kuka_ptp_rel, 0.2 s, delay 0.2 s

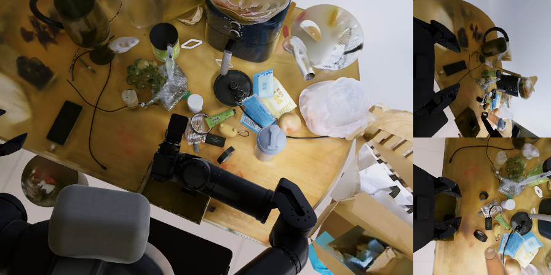R joints -64 -30 91 -115 -133 8 -83, 347 -1 120, 24 2 -97, 8 -100 0, 61. L joints 33 8 60 -140 0 45 -77, 265 448 234, 75 -30 -59, -37 -93 0, 92. Camera 131 -184 1410, 24 9 -97, 37 -93 0

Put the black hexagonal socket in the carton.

R: PTP_REL {A1 -1.88, A2 6.17, A3 0.67, A4 12.09, A5 -1.77, A6 5.99, A7 4.25}
R: GRIP(62.1)
